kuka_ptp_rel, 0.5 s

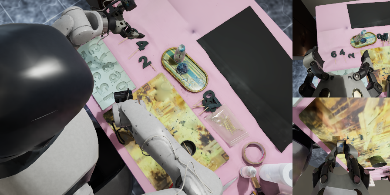R joints -11 -66 -20 -111 -19 31 72, 235 -43 52, 0 0 -100, 90 -43 -1, 24. L joints 88 -84 -93 -126 77 -7 -63, 462 238 221, 81 -14 -57, -16 -99 1, 121. Camera 170 -217 1206, 15 20 -97, 80 -60 0

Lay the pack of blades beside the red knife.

R: PTP_REL {A1 -0.77, A2 13.40, A3 -0.25, A4 -8.39, A5 0.15, A6 8.81, A7 -2.72}
R: GRIP(11.8)
